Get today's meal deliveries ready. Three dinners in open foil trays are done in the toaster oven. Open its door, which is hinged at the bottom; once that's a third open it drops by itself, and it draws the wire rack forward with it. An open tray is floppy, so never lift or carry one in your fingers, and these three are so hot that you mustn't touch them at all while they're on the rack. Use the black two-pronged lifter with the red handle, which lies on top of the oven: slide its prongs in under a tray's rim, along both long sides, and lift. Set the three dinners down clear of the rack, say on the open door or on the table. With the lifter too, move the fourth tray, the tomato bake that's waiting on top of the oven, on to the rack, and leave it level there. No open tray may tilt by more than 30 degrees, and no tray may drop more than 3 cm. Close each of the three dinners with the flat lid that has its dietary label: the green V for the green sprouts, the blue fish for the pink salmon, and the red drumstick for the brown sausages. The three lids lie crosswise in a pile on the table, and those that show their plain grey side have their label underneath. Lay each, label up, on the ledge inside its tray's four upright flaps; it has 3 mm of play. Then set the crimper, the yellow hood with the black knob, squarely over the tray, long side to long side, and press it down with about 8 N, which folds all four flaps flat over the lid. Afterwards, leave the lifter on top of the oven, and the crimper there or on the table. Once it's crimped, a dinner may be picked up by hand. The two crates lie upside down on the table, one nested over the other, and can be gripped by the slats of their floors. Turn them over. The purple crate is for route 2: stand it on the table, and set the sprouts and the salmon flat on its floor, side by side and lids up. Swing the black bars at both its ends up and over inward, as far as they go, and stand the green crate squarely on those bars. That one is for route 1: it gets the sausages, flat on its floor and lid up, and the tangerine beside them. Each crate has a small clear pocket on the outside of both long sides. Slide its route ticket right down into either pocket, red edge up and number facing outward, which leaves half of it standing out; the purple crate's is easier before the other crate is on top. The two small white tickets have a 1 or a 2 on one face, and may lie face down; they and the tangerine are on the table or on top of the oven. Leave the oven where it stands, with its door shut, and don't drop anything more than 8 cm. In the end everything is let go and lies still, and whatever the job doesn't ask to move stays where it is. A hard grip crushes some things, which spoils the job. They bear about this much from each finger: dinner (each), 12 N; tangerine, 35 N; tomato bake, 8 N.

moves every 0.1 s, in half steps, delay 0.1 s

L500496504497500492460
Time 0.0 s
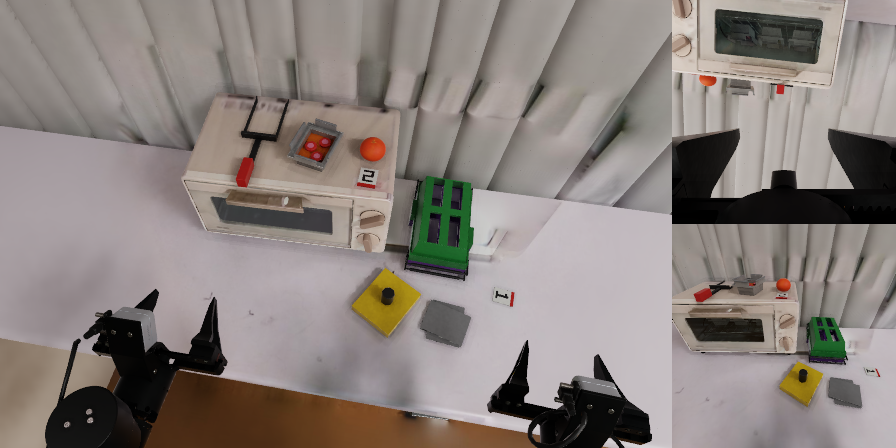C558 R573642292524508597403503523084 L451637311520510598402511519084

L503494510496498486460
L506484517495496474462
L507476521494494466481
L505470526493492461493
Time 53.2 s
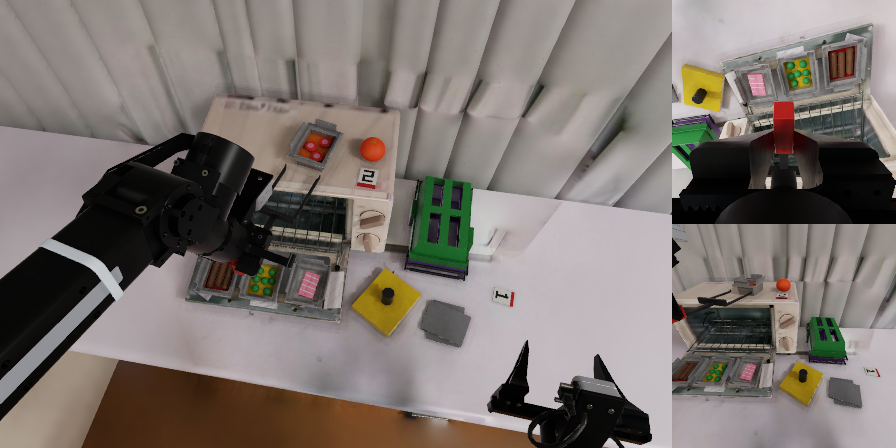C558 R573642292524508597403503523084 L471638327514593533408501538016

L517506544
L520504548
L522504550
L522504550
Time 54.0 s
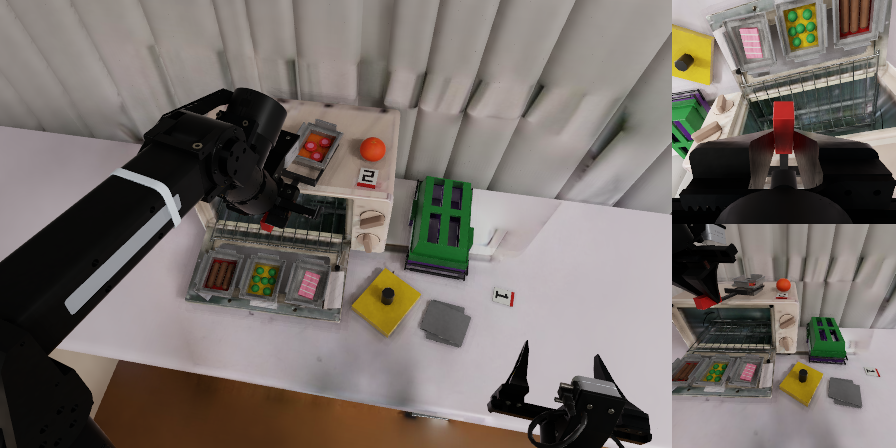C558 R573642292524508597403503523084 L479639346515593534408500538016

L508488519502500500490
L500470502506500497490
L494464468508500497490
L491470445508500497490
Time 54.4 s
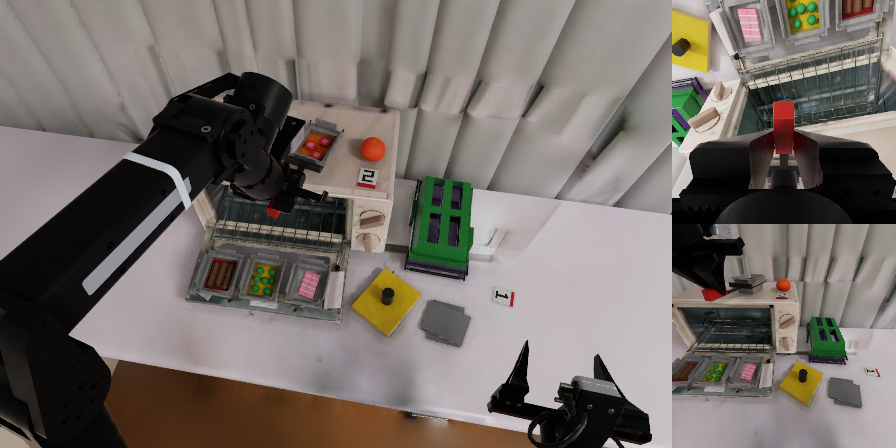C558 R573642292524508597403503523084 L480636349515592536408500538016

L492484430506500497490
L494492430
L493498442
L495498442
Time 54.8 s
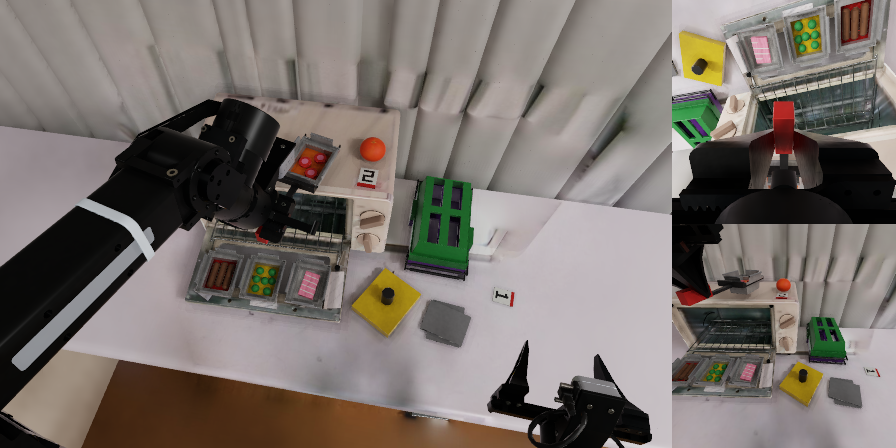C558 R573642292524508597403503523084 L478633336517591538408501540016

L492498436
L493498442
L489506443502494500490
L484518435500492500490
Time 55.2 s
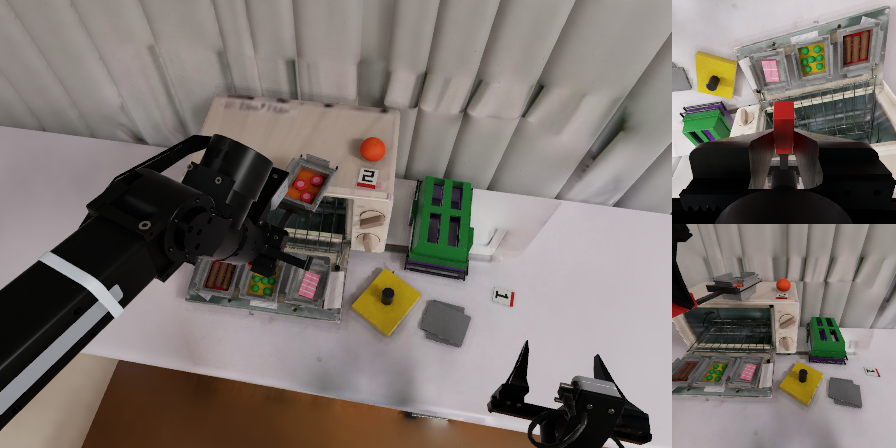C558 R573642292524508597403503523084 L477634324517591539408501540016

L488516447500494500490
L486534469502488500490
L482556484504484500490
L483552492504484500490
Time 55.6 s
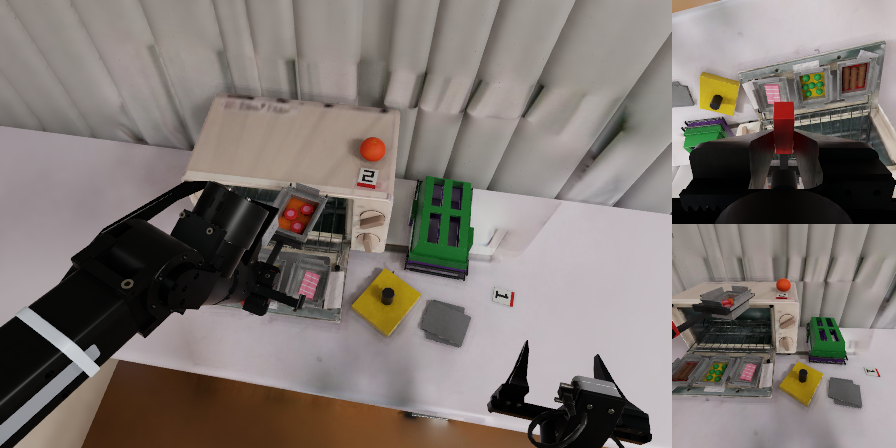C558 R573642292524508597403503523084 L474640314515591538407500536016

L486550504506484497490
L485558510508482497490
L485554510506484497490
L486552516506484497490
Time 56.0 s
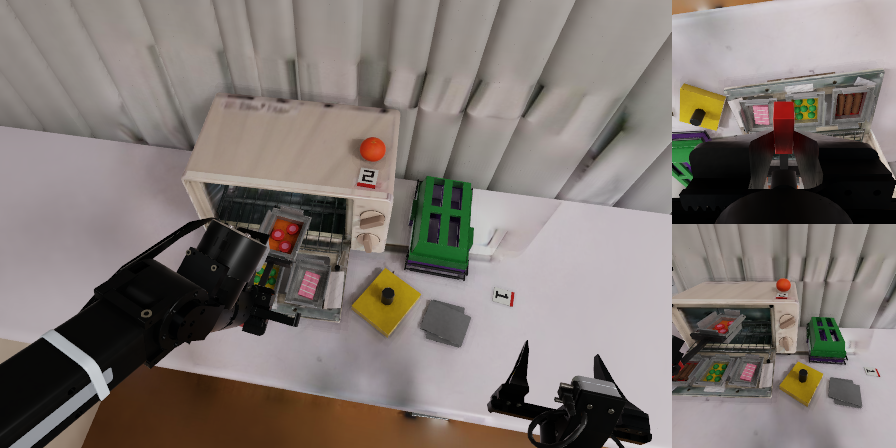C558 R573642292524508597403503523084 L471652312511591540404500527016

L485558522506482497490
L486554520506484499490
L493542539506486499490
L499536561508488497490
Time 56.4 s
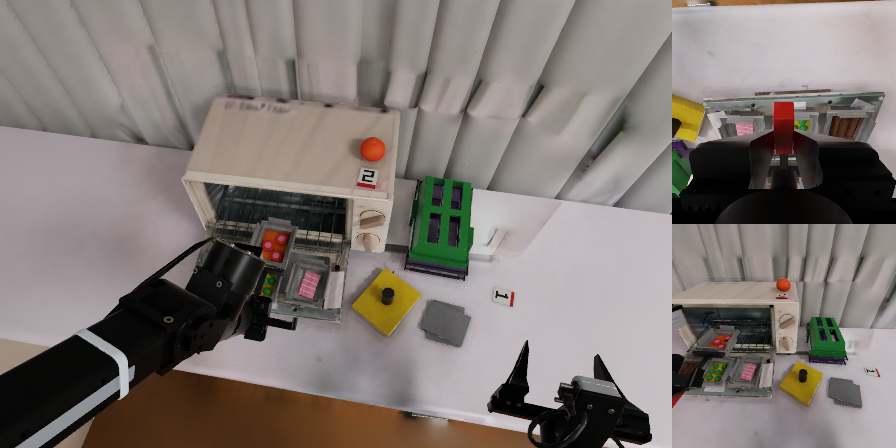C558 R573642292524508597403503523084 L468664315508591541402500519016

L501528558506490499490
L507514558506496497490
L507506558
L506504554
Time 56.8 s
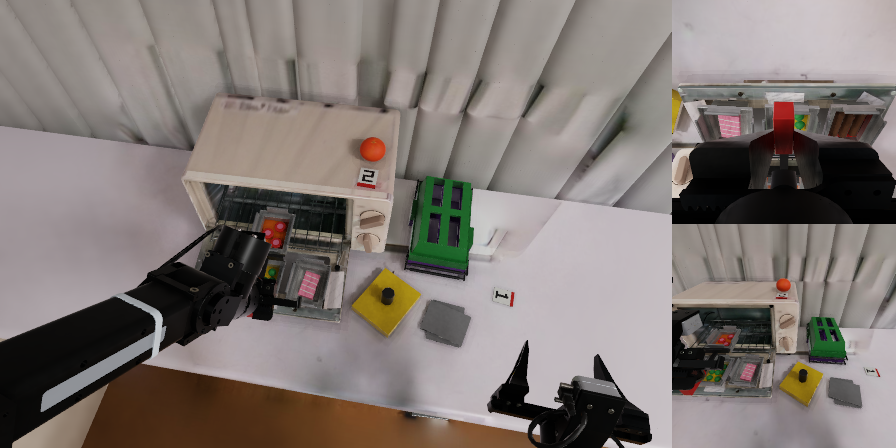C558 R573642292524508597403503523084 L468669325506590542401501514016

L507504543
L505502528
L505500522
L505500522
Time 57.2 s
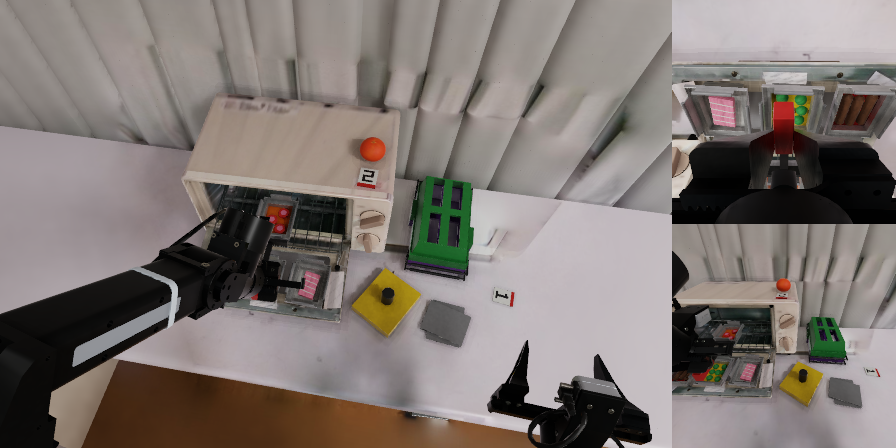C558 R573642292524508597403503523084 L469671332507590543401501514016

L503502522
L502502518
L502500518
L504500518
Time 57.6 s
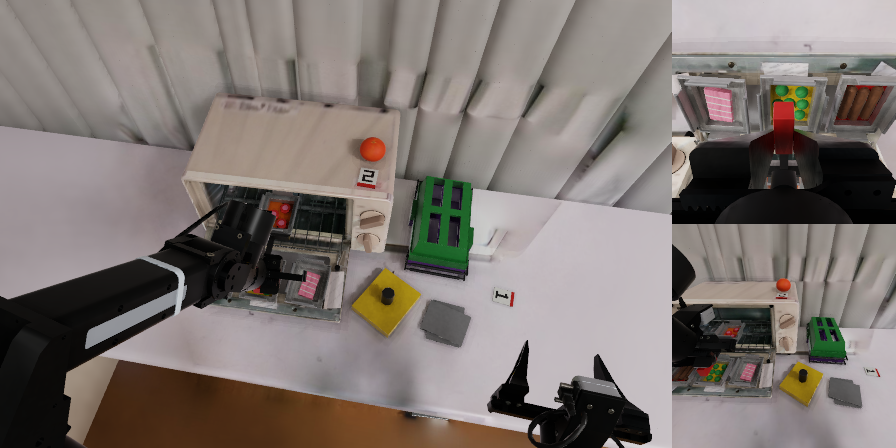C558 R573642292524508597403503523084 L470671335507590543401501514016

L502500518
L501500512
L501498508
L502498504
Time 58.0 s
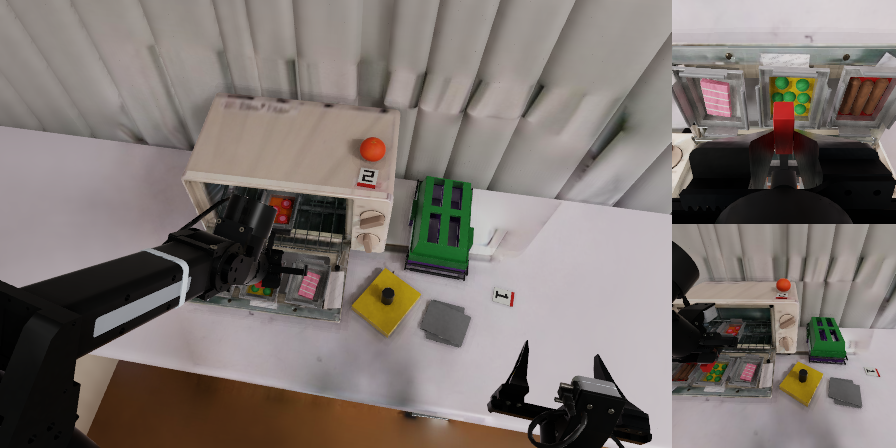C558 R573642292524508597403503523084 L470671337507590543401501514016

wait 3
L502508504502498500490
L502518504
L500520500500496502490
L498514500496498502490
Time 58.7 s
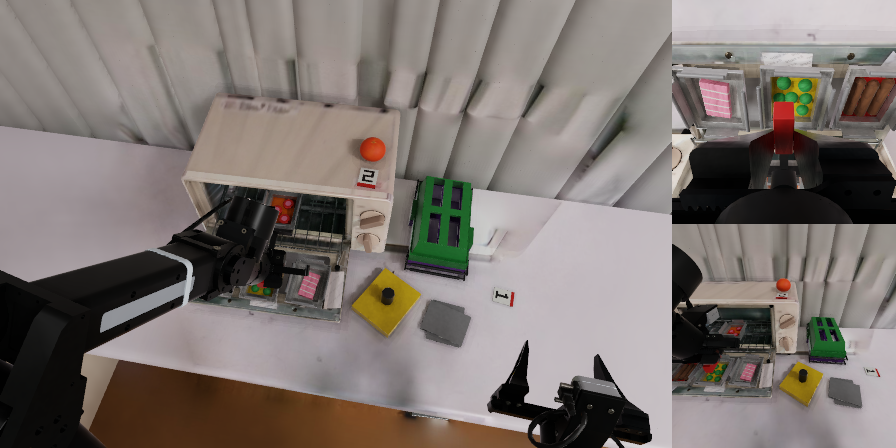C558 R573642292524508597403503523084 L470673338507590544401501514016

L498504502492498501490
L498502498488498501490
L495502493486500502490
L495504493486500502490
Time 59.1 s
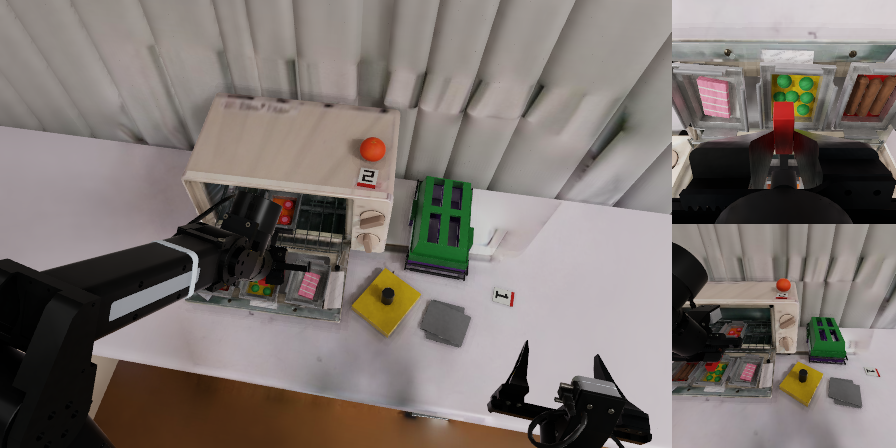C558 R573642292524508597403503523084 L471673339506591541401501514016

L493504479488498503490
L492506465492498503490
L488504447
L487502439
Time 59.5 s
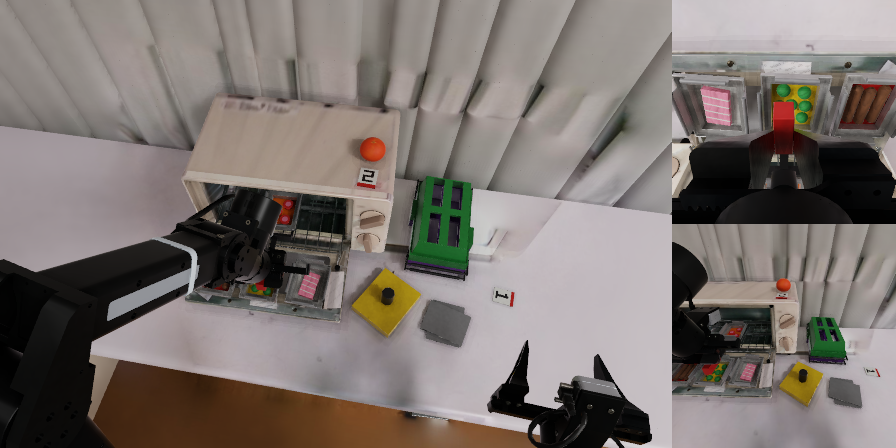C558 R573642292524508597403503523084 L470674336506593536401501514016

L488498437
L489498439
L491500461
L492502465
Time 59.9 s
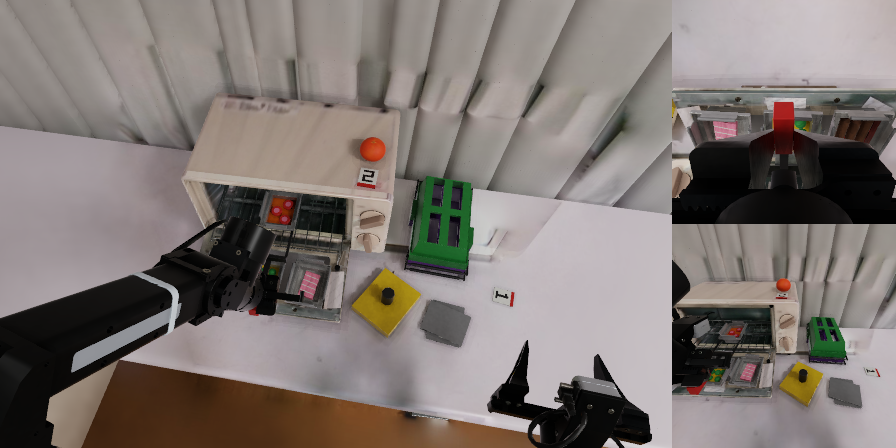C558 R573642292524508597403503523084 L468673325506593536401501514016

L491502461
L491500461
L492502471
L493502475
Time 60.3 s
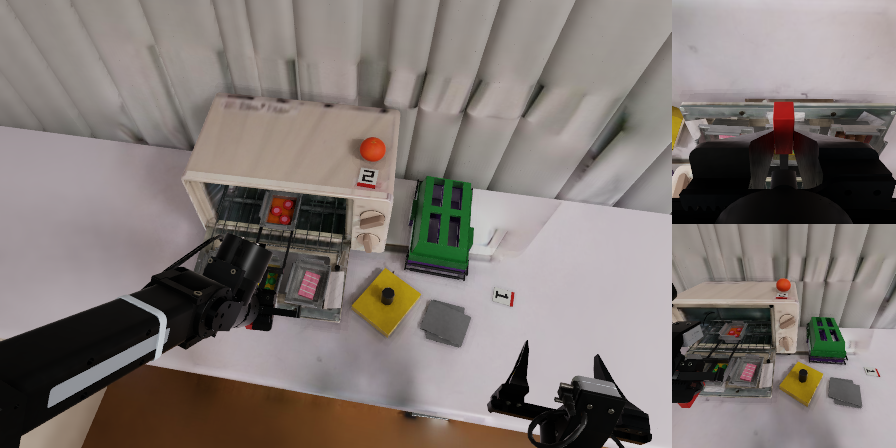C558 R573642292524508597403503523084 L468673319506593537401501514016

L493502475
L493502477
L491502477
L491502477
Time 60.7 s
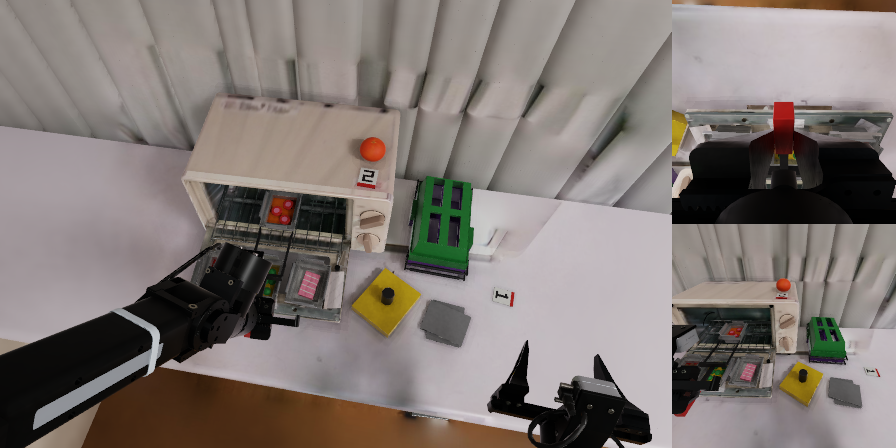C558 R573642292524508597403503523084 L467672316506593537401501514016

L493502477
L494504481
L494504487
L493504493
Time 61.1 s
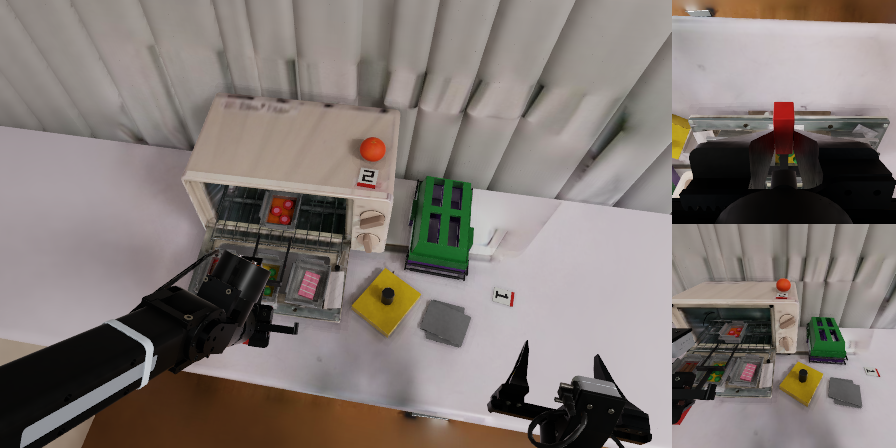C558 R573642292524508597403503523084 L467672313506593537401501514016

L493502493
L493502493
L493502493
L495504495
hold
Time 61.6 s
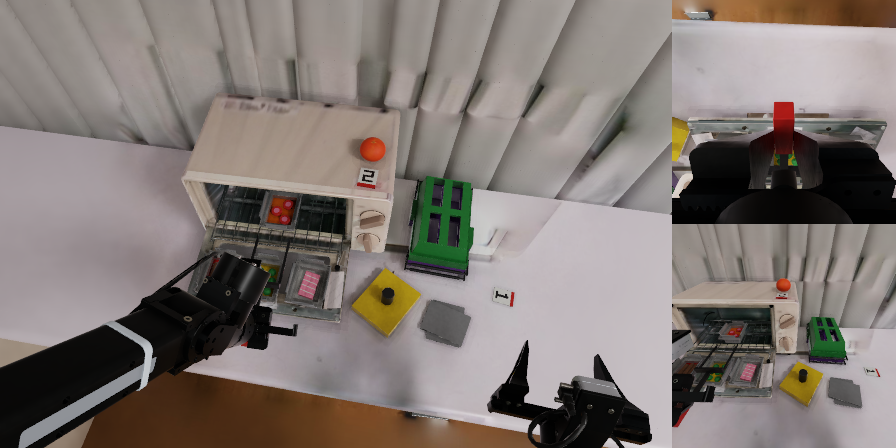C558 R573642292524508597403503523084 L466673312505593536401500513016

hold
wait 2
L500488496
L499476492
L501466490
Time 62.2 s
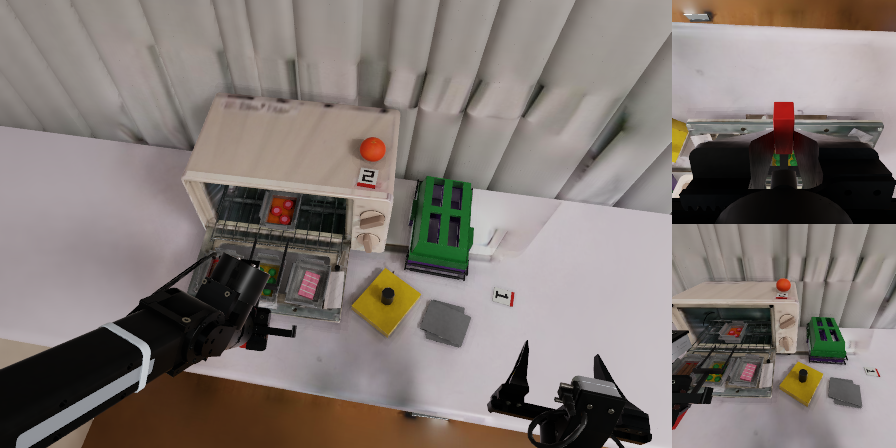C558 R573642292524508597403503523084 L466672312505593536401500513016

L501466488
L491458493500502500490
L482450502502502500490
L471424510504502500490
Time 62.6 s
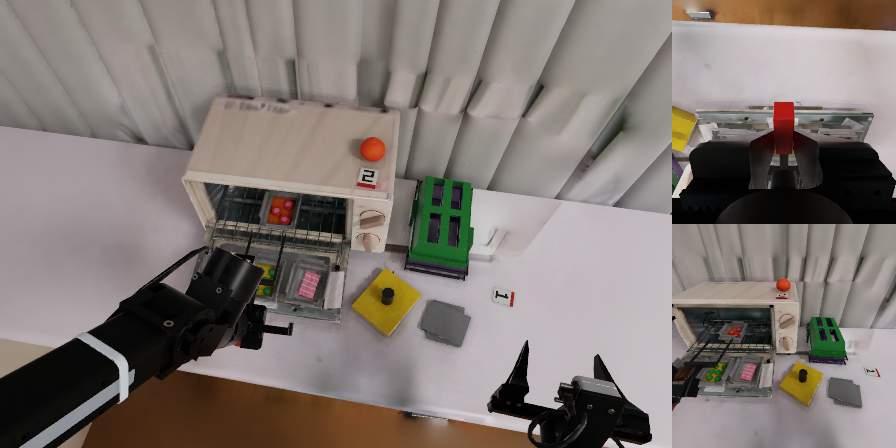C558 R573642292524508597403503523084 L465664310505593537401500512016

L465402512506502499490
L465396530506504499490
L469404546504504500490
L485436558
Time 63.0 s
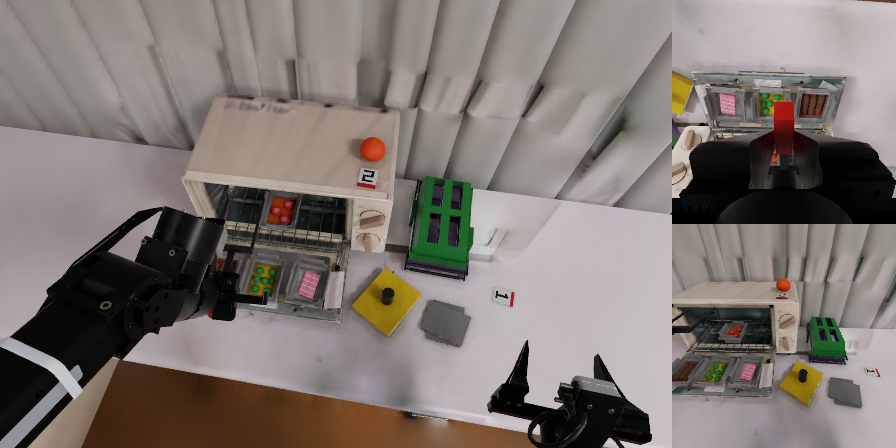C558 R573642292524508597403503523084 L458645316505591542401501511016

L500464564
L506480568500506500490
L505486546
L508490549
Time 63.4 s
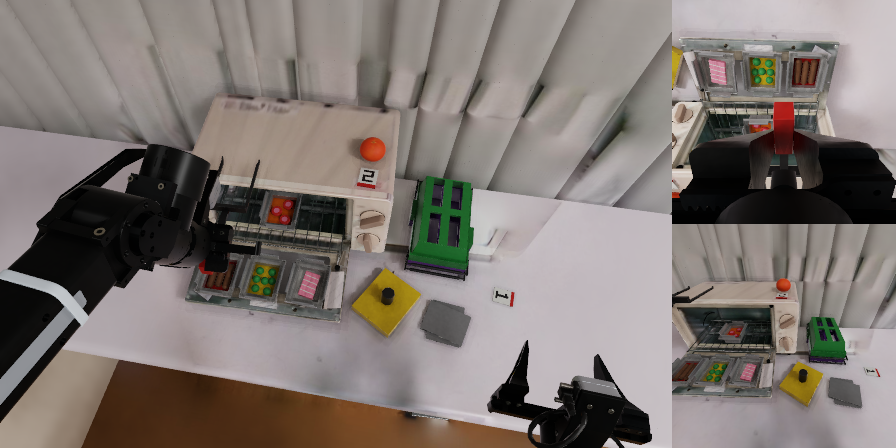C558 R573642292524508597403503523084 L457638328504591542401499512016

L512494565
L513496577
L510498553
L513496555
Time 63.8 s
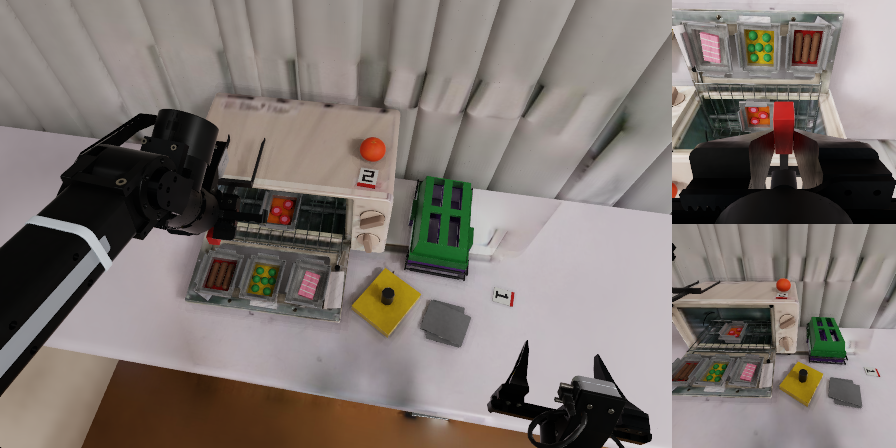C558 R573642292524508597403503523084 L458637340504591542401499512016

L514496567
L515500577
L510502551
L510500551
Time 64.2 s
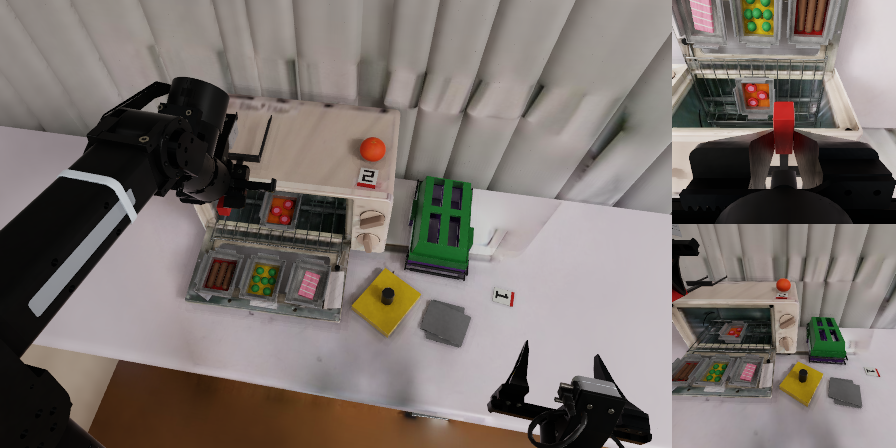C558 R573642292524508597403503523084 L460637352505590543401499512016

L512498563
L513500571
L510504549
L508512537
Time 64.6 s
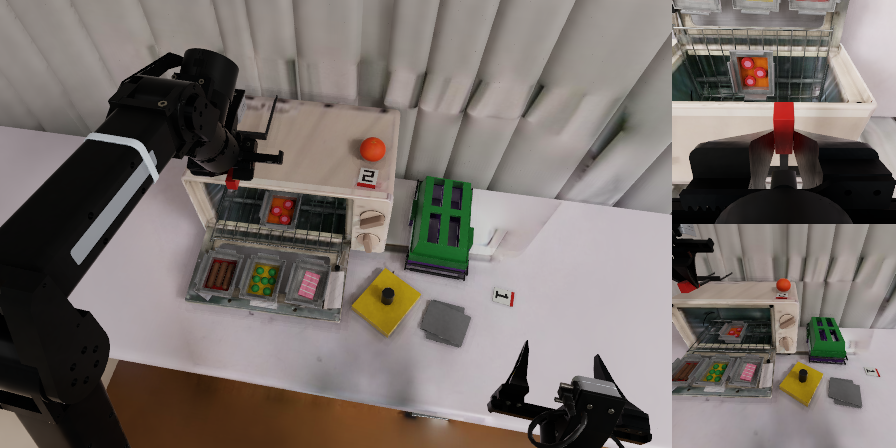C558 R573642292524508597403503523084 L462636364505590543401499512016

L508518533
L508520533
L507516527
L507512521
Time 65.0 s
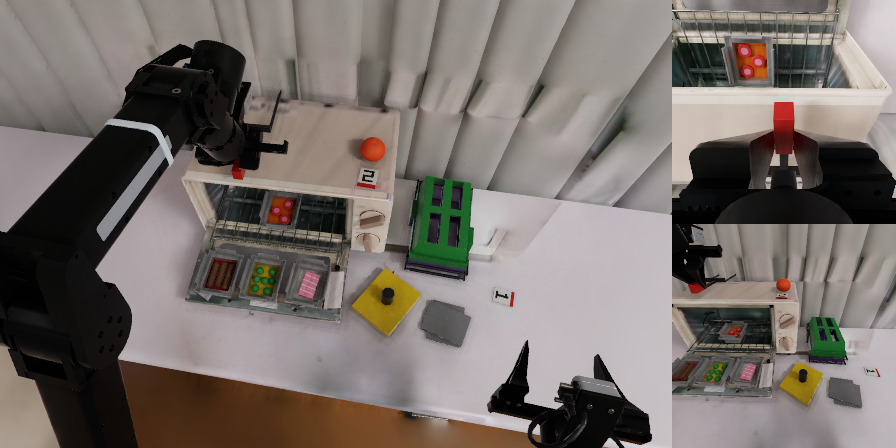C558 R573642292524508597403503523084 L463639370505590543401499512016

L504514516
L503516512
L503518510
L505516511
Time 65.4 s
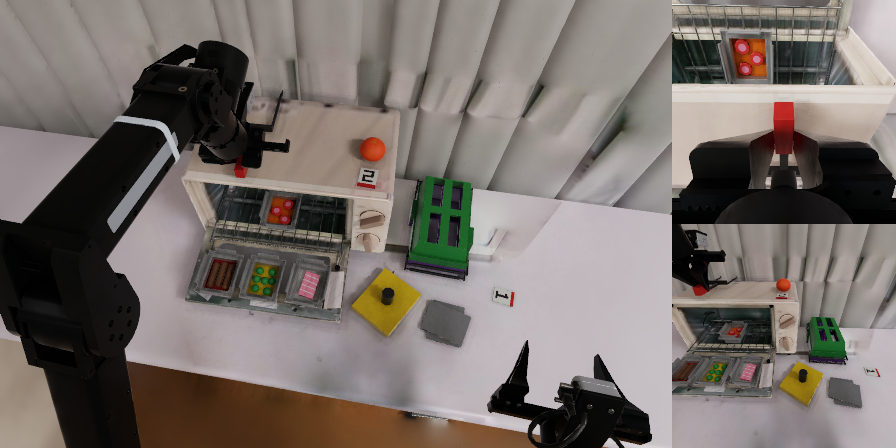C558 R573642292524508597403503523084 L463641372504591542401499512016

L505518511
L503514510
L503508508502502498524
L505504505502502498524
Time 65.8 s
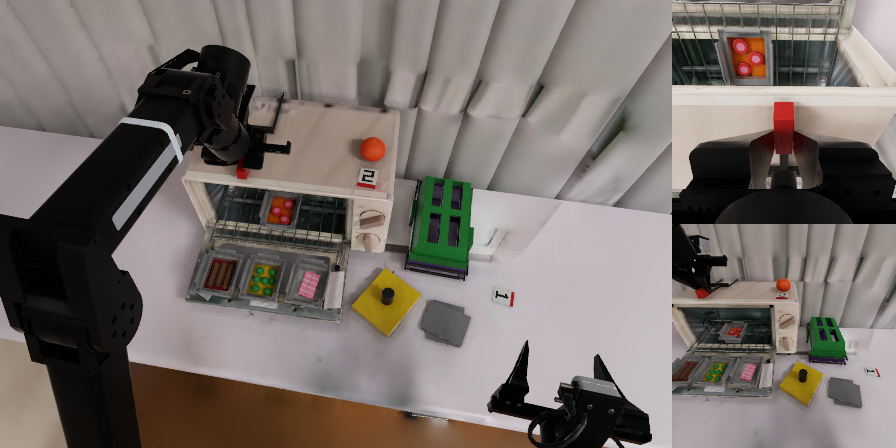C558 R573642292524508597403503523084 L463643373504591542401499512019

L504504503502502498518
L504502503
L504500503
L502500502
